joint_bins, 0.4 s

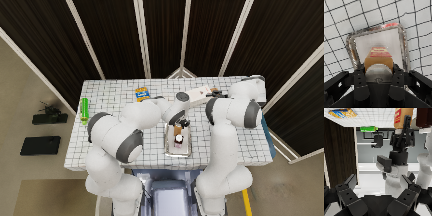R joints 11 35 -48 -116 75 51 -19, 469 -264 264, -3 100 1, -100 -3 0, 85. L joints -11 11 -30 -134 6 140 -74, 375 -84 123, -6 1 -100, -28 -96 0, 43. Camera -118 13 1253, 49 1 -87, -3 -100 -2

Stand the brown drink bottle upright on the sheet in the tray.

128 128 128 128 128 127 128 255 128 128 128 128 128 128 128 9
